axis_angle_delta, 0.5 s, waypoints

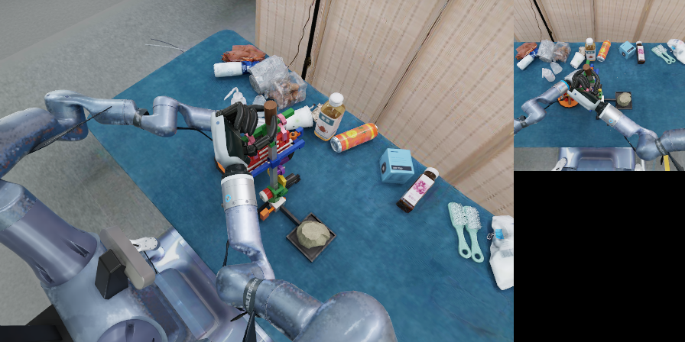R 449 29 392, 99 -11 1, 11 99 -11, 24, tips -7 96 115, -21 119 142, -24 79 88, -41 80 80, -57 82 66. L 493 19 165, -22 -85 -47, 97 -22 -5, 45, tips 2 93 127, 19 130 150, 19 78 80, 37 82 73, 54 83 64. Camera 181 -221 850, 32 34 -89, 73 -68 0

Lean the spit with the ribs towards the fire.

right position: 0.5 6.4 -1.5; rotation: -0.99 0.10 0.12 12.8; gripper: 0.0; thumb: 0.0 0.0 0.0; index: 0.0 0.0 0.0; ring: 0.0 0.0 0.0
left position: -0.1 1.7 -1.0; rotation: -0.99 0.12 0.11 13.7; gripper: 4.1; thumb: 0.0 -0.1 0.1; index: 0.0 0.1 0.0
